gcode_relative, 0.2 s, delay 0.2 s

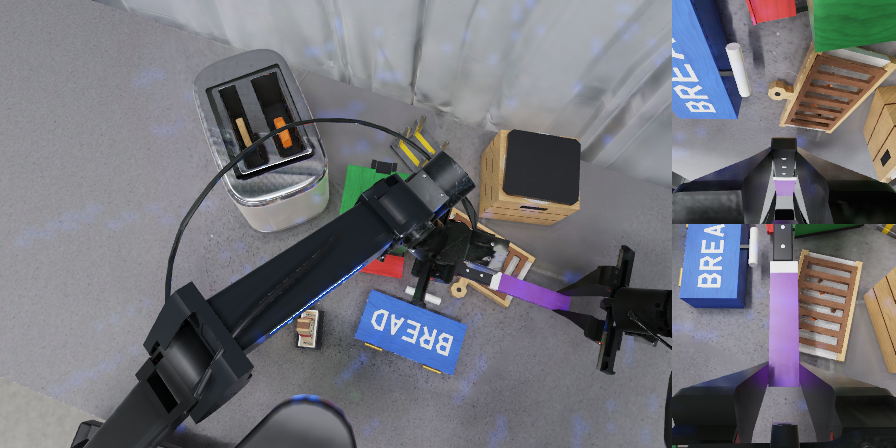R 393 -305 132, 3 51 -86, 100 -8 -1, 27. L 404 -138 126, -6 -59 -81, 100 -7 -1, 20. Camera 245 5 797, 25 7 -97, 27 -96 0

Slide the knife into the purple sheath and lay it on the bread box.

T1 G91 G1 X-0.9 Y1.6 Z-0.3 A0.3 B0.4 C0.0 S0.0
T2 G91 G1 X-0.3 Y0.3 Z1.7 A0.1 B-0.5 C0.1 S34.3
